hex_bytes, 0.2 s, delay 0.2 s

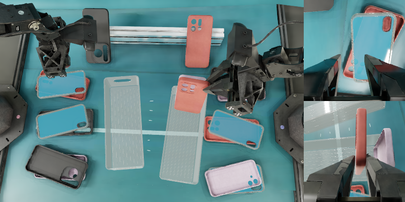R 120 584 206, -72 70 1, 18 18 97, 11. L -254 682 321, 1 100 0, 10 0 -100, 28. Camera 790, -2 96 28, 100 2 0

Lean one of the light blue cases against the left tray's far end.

7CE81C831800800800FFF800800800800800800957
